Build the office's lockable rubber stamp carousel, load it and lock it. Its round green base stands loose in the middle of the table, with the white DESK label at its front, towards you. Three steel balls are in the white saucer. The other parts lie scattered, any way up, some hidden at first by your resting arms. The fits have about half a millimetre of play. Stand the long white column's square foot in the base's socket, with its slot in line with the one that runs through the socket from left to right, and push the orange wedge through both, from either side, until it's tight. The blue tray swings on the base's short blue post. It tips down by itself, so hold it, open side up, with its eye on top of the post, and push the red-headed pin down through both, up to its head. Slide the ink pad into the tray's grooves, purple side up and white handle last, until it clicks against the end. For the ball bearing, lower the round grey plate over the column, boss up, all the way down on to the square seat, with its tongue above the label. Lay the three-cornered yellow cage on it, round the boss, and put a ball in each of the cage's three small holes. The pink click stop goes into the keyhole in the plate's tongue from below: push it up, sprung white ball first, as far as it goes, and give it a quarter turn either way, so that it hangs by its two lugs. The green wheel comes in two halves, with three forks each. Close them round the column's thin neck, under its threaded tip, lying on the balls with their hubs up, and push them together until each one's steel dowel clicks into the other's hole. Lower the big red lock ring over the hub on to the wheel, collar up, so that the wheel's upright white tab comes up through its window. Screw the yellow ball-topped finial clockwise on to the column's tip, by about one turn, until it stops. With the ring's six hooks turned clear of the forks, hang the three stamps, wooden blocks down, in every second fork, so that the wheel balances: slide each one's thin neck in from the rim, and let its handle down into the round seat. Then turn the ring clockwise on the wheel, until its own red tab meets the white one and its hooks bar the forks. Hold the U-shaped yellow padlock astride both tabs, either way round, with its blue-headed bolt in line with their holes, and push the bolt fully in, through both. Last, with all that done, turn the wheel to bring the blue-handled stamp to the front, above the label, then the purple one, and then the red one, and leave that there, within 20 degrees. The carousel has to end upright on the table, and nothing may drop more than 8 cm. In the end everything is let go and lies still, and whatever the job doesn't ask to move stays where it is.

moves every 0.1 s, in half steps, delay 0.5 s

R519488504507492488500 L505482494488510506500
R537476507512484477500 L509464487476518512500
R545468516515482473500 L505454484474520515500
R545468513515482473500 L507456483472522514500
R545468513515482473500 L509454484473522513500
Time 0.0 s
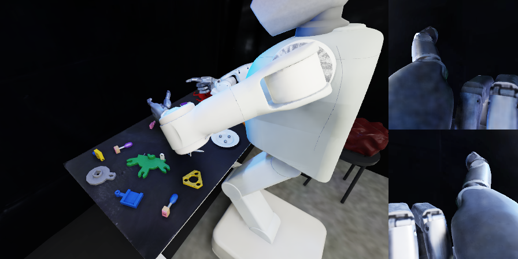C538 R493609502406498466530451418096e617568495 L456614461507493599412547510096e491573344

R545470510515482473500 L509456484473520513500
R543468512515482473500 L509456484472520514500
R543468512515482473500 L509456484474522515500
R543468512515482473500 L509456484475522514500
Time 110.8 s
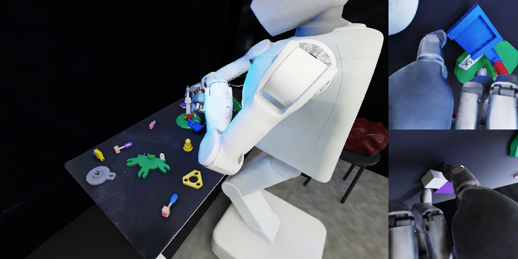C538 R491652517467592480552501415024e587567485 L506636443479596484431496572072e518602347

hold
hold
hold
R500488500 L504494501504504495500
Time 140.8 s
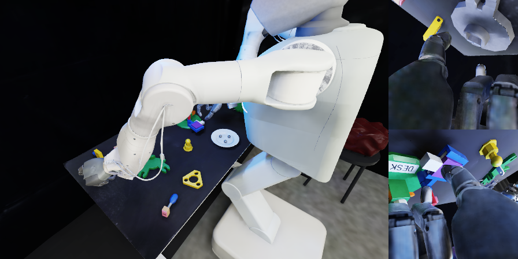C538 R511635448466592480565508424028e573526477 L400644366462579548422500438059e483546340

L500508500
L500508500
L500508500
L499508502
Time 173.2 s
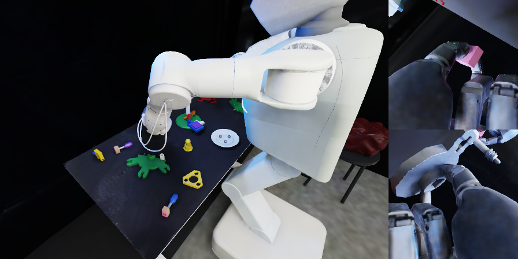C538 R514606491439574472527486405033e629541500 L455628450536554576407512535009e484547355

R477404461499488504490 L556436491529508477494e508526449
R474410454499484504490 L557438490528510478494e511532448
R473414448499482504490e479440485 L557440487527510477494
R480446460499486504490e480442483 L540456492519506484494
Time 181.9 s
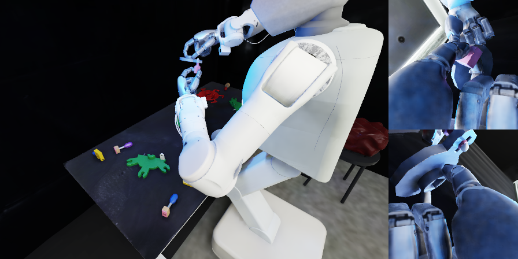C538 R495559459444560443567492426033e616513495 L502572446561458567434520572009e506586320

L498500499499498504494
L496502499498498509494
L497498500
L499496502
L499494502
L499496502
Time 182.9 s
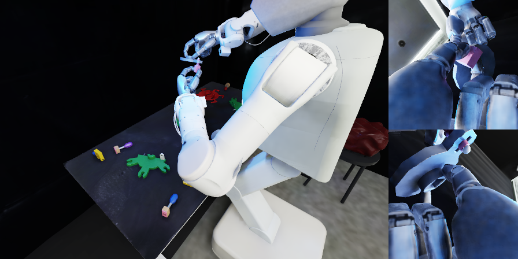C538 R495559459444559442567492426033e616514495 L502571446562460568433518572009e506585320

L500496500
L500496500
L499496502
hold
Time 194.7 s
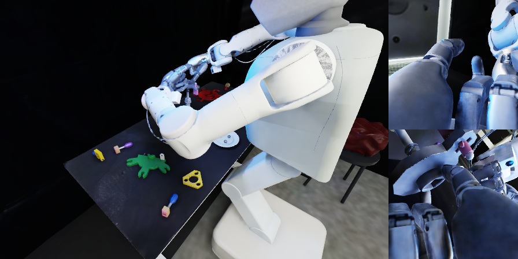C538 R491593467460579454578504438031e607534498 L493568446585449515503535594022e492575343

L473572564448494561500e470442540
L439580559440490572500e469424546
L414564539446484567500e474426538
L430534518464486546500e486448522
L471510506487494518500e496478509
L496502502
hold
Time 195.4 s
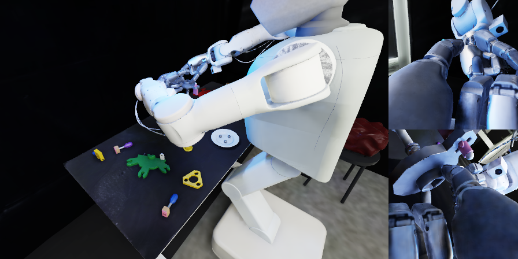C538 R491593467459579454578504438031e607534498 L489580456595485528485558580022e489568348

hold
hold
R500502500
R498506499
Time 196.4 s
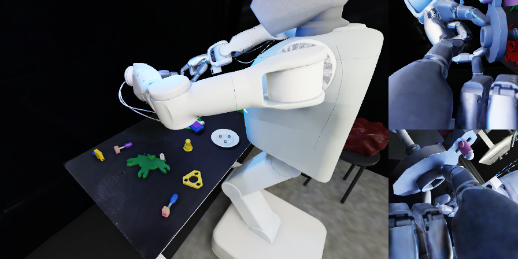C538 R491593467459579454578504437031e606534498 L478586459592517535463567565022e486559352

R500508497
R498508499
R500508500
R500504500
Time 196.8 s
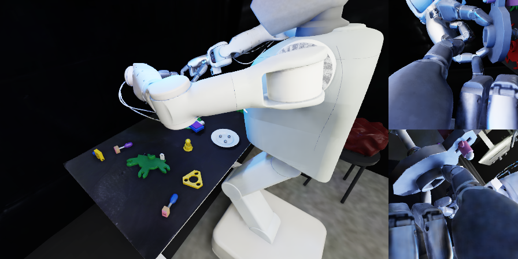C538 R491594467460579454578504438031e606534498 L478586459592517535463567565022e486559352

R500504500
R498506499
R498508499
R500508500
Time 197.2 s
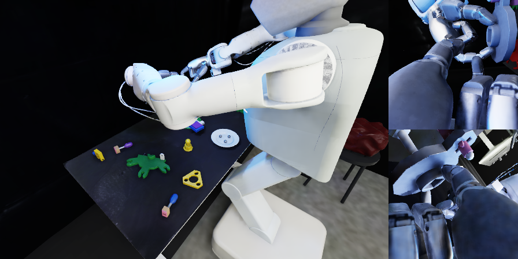C538 R491596467460579454578504438031e606535498 L478586459592517535463567565022e486559352

R500508500
R500504497
R500504497
R500506500
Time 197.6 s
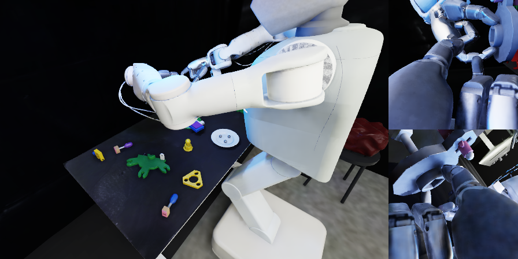C538 R491597467460579454578504438031e605536498 L478586459592517535463567565022e486559352

R500508500
R500508500
R500508500
R498504499
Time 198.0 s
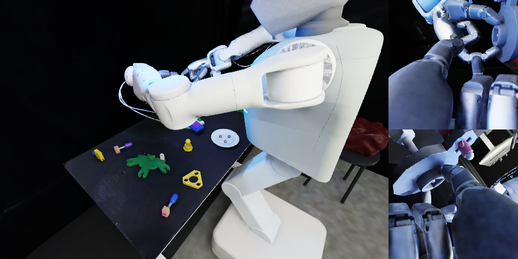C538 R491598467460579454578504438031e605536498 L478586459592517535463567565022e486559352

R500504497
R501506498
R500508500
R498506499
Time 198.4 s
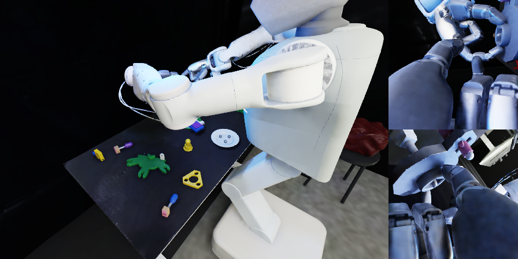C538 R491600467460579454578504438031e605537498 L478586459592517535463567565022e486559352

R498506499
R500504500
R500506500
R498506499
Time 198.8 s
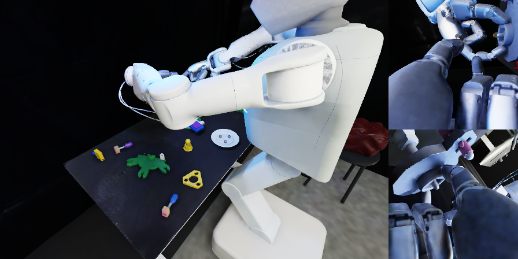C538 R491601467460579454578504438031e605537498 L478586459592517535463567565022e486559352

R500508497
R501508498
R500508500
hold
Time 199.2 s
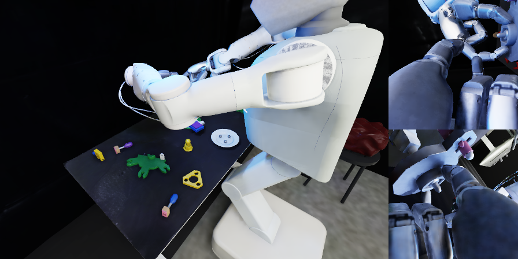C538 R491602467460579454578504438031e604538498 L478586459592517535463567565022e486559352

R498504499
R500506500
R501508498
R501508498
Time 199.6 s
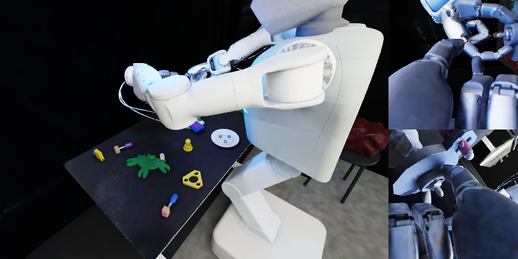C538 R491604467460579454578504438031e604539498 L478586459592517535463567565022e486559352

R498506499
hold
R500504500
R500508500
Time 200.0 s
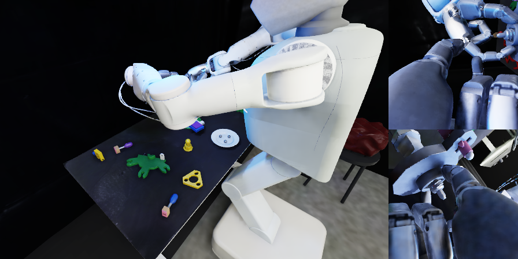C538 R491605467460579454578504438031e603539498 L478586459592517535463567565022e486559352

R501508498
R500506497
R498508499
R500506500
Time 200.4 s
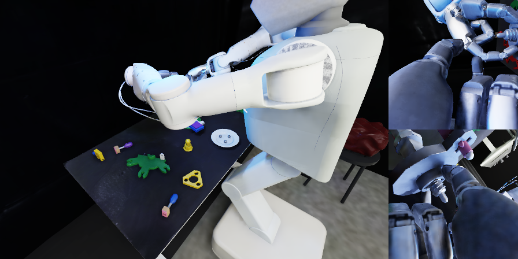C538 R491606467460579454578504438031e603540497 L478586459592517535463567565022e486559352

R500504500
R498506499
R498508499
R501508498
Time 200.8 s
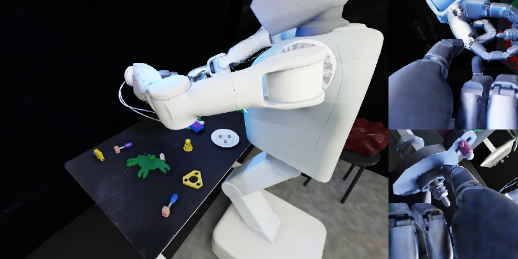C538 R491608467460579454578504438031e603540497 L478586459592517535463567565022e486559352

R501506498
hold
R498504499
R500508500
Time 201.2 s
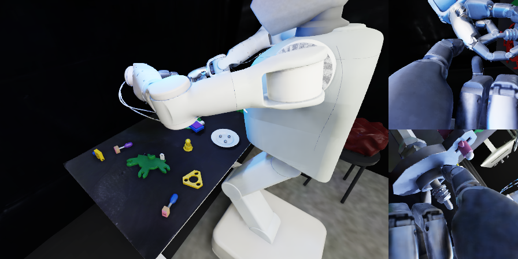C538 R490609467460579454578504438031e602541497 L478586459592517535463567565022e486559352

R500508500
R498506499
R498506499
R501506498
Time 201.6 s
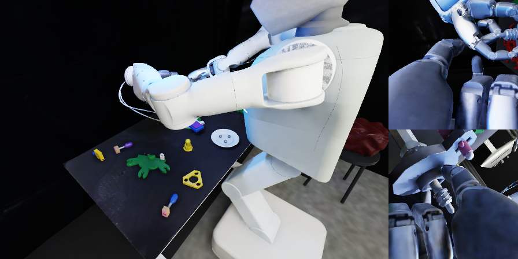C538 R491610467460579454578504438031e602542497 L478586459592517535463567565022e486559352

R501506498
R500506500
R500508500
R498508499
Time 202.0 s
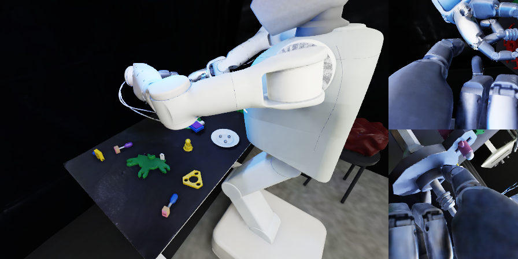C538 R491612467460579454578504438031e602542497 L478586459592517535463567565022e486559352

R498508499
hold
R501504498
R501506498
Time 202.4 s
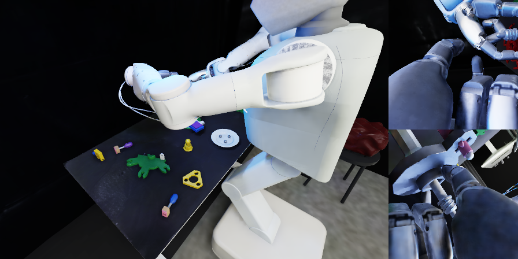C538 R491613467460579454578504438031e601543497 L478586459592517535463567565022e486559352

R500508500
R498504499
R498504499
R500506500
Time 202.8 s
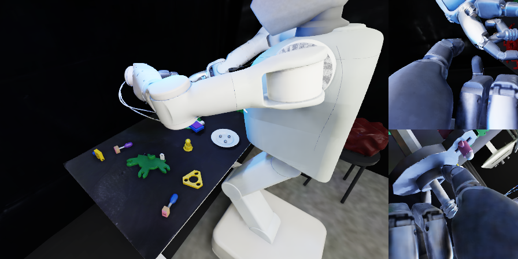C538 R491614467460579454578504438031e601544497 L478586459592517535463567565022e486559352

hold
hold
hold
hold
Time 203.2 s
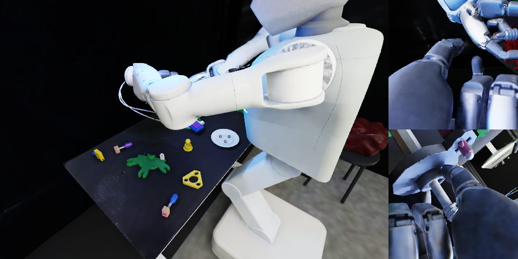C538 R491615467460579454578504438031e601544497 L478586459592517535463567565022e486559352

L501494488496494509524
L503488480493488517524
L499488477494486515513
R500500500501500498514 L500488480494488515526
R500500500501500498511 L500488480493488517525
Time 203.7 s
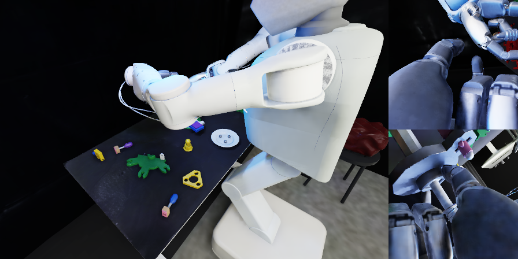C538 R490616467460579454578504438031e601545497 L478586459592517535463567565022e485558351

R500500500500500500511 L501488481494488515513
L501492486497492510500
R500486497500500500507 L500488480494488515525e499466464
R498472496500500500507 L503484472491482523525e501456451
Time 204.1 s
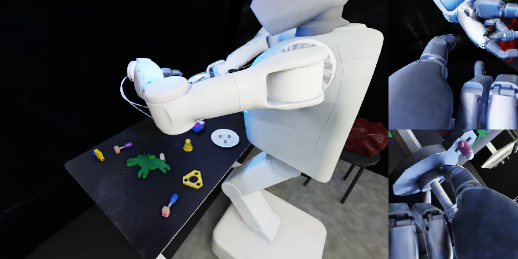C538 R490616467460579454578504438031e601545497 L479584456587528540452565559052e485556343

R498474499 L499486482495488514513
R499486502 L498498493
R498492499
R498492499
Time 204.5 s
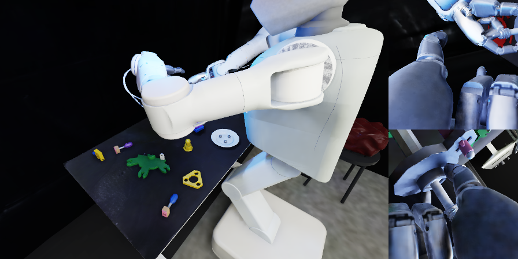C538 R491616467460579454578504438037e601544497 L480582452580539545441562552076e485553336

R498490499 Le498480499
R500490500 Le498476499
R500492500 L499496502
R499492502
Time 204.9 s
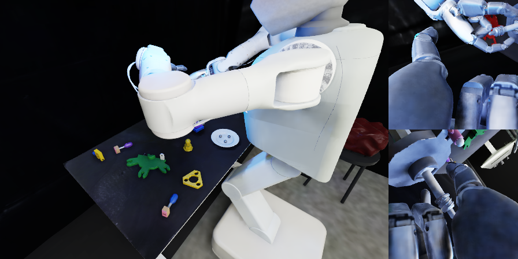C538 R490612466460579454579504438042e601542497 L480580450574546549433558546093e485548331

R498492499
R498492499
R500492500 Le500478500
R500492500 Le500478500
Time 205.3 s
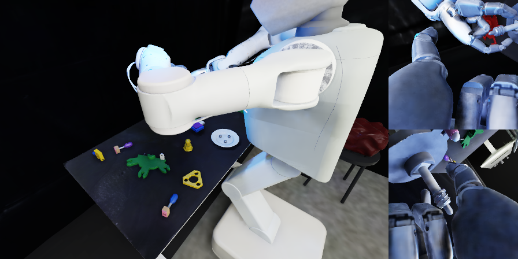C538 R490610466460579454579504438042e602542497 L480580450574546549433558546093e485545331

R498492499
R498494499
hold
hold
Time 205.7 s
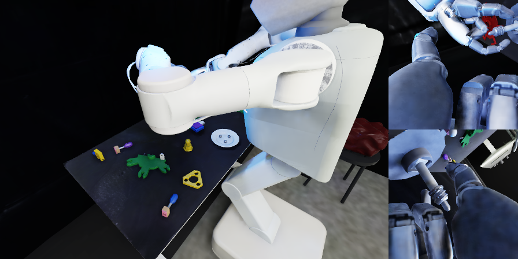C538 R490609466460579454579504438042e602541497 L480580449574546549433558546093e485545331

hold
hold
hold
hold
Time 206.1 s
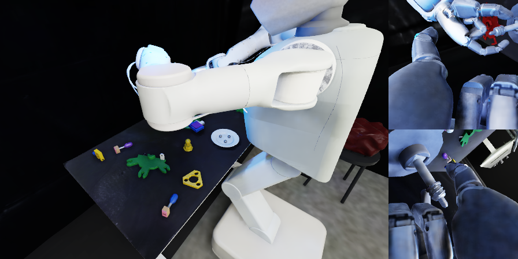C538 R490607466460579454579504438042e602540497 L480580450574546549433558546093e485543331

L494508495498498503500e501500496
L481530481494492508500e502500487
L464560461487486515500e506500475
L449586438482482521500e509500464
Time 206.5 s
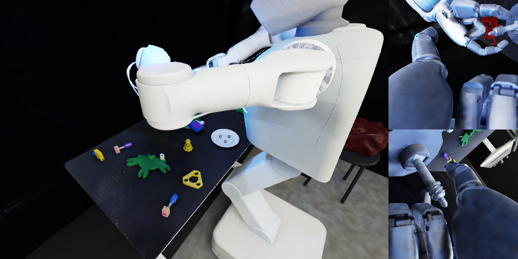C538 R490607466460579454578504438042e602540497 L480580450574546549433558546093e485543331

L440606416478478526500e514500453
L436616394476476529500e517500446
L437622372473476530500e525500439
L448620355474478533500e530502435
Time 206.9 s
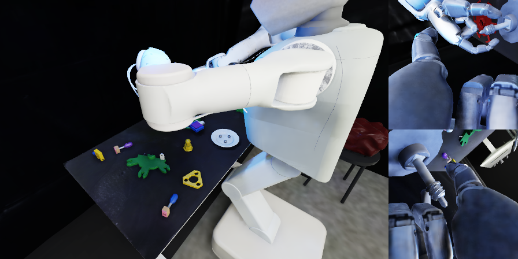C538 R490607466460579454578504438042e602540497 L477585447570551550429557541093e485543329

L463614344475480534500e536502430
L483604341476482532500e542504429
L506592346482484529500e549506429
L529578355488488526500e554506433
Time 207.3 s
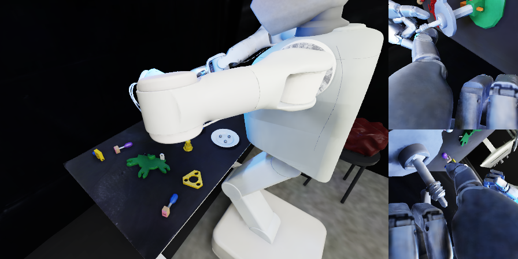C538 R490607466460579454578504438042e602540497 L465608427549572549413546519093e489543319

L550566371491490523500e559506437
L566550392496492519500e560506442
L582538411502494514500e562506446
L586520437508494513500e565510451
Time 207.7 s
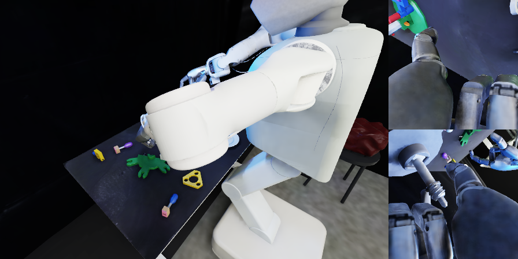C538 R490607466460579454578504438042e602540497 L459632394522589540403524500093e497543305

L584506460512494511500e560508459
L582498473514496508500e554506467
L572492486515496506500e549506474
L559490494512496504500e540506480
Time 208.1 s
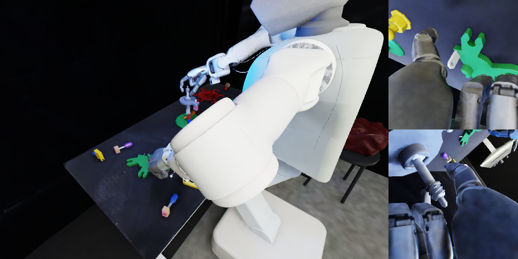C538 R490607466460579454578504438042e602540497 L472645369505593536401508493093e509544292

L543490499510496503500e529504487
L524494501506498502500e518502493
L507496500e507500498
hold
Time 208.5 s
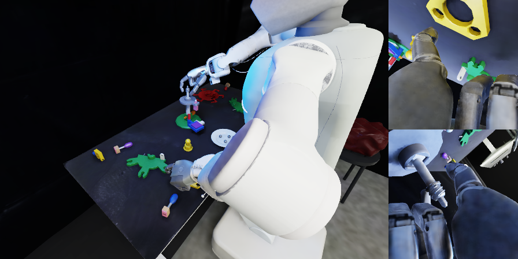C538 R490607466460579454578504438042e602540497 L489646361496589545400501490093e520546284

hold
hold
hold
L501504498
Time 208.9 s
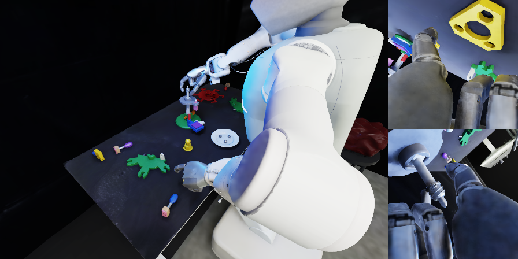C538 R490607466460579454578504438042e602540497 L497644361494586550401499489093e526547281

L502506497
L500506497e527514490
L500506497e534516488
L500506497
L500506497
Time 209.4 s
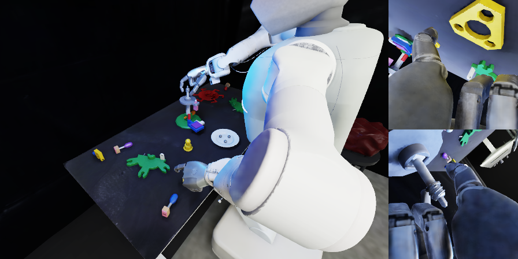C538 R490607466460579454578504438042e602540497 L497644361494586550401499489093e527547281

L500506497
L501506498
L501506498e512510497
L500506497e515510496
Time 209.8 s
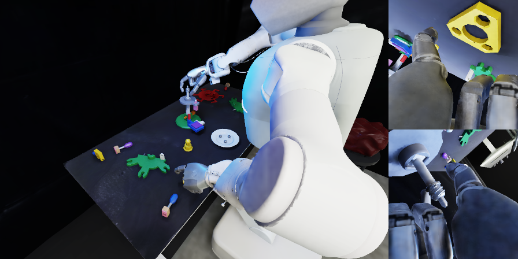C538 R490607466460579454578504438042e602540497 L497645360494586550401500488093e530549280

L500506497
L500506497
L500506497
L501506498
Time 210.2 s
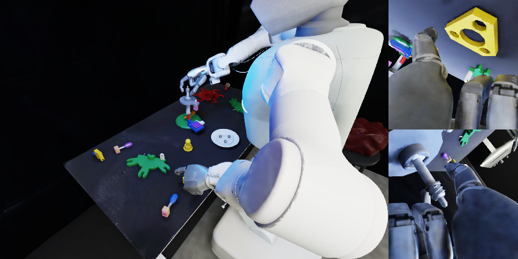C538 R490607466460579454578504438042e602540497 L497647359494586550401500489093e530550280

L501506498
L500506497
L498506499
L500508500
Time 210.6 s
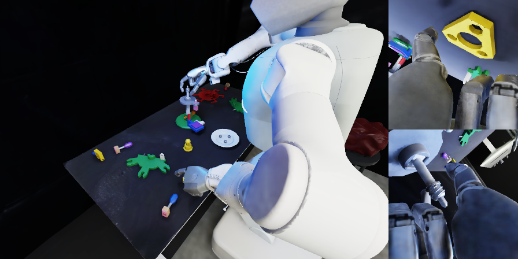C538 R490607466460579454578504438042e602540497 L497648359494586550401500489093e532551279

L501508498
L500506497
L498506499
L500506500
